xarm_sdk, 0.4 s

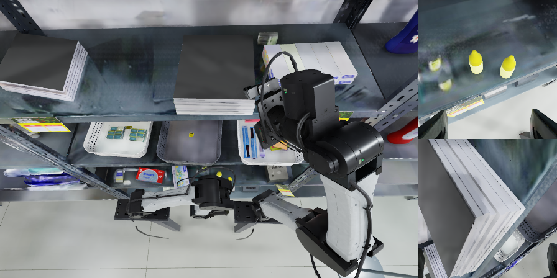R 174 -138 823, 71 37 -60, -50 -33 -80, 98. L 136 -54 183, 70 -26 -66, -33 -94 1, 65. Camera -125 -44 1241, 46 3 -89, 3 -100 -2
right.set_servo_cartesian([174.4, -137.6, 823.2, -126.7, -3.0, -60.6])
right.set_gripper_position(850)
left.set_servo_cartesian([136.4, -54.3, 182.8, 178.7, -48.4, -18.5])
left.set_gripper_position(561)

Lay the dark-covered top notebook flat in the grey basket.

right.set_servo_cartesian([181.0, -115.0, 814.4, -125.6, -0.3, -58.7])
left.set_servo_cartesian([160.7, -81.4, 137.6, 180.8, -46.9, -21.8])
left.set_gripper_position(553)
